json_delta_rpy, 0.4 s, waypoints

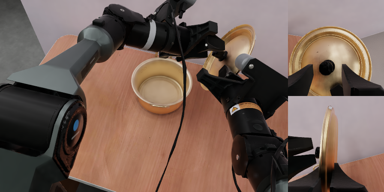R 364 -48 212, 91 27 -32, 9 -87 -48, 10. L 406 -1 230, 44 -78 -45, -18 -57 80, 45. Camera -27 10 658, 53 17 -83, 31 -95 0

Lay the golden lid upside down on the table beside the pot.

{"right": {"position": {"x": 3.8, "y": -19.4, "z": -17.3}, "rotation": {"roll": -31.8, "pitch": -1.5, "yaw": 8.9}, "grip": 0.00}, "left": {"position": {"x": -31.2, "y": 95.3, "z": -55.3}, "rotation": {"roll": 21.0, "pitch": 1.1, "yaw": -4.5}, "grip": 0.46}}
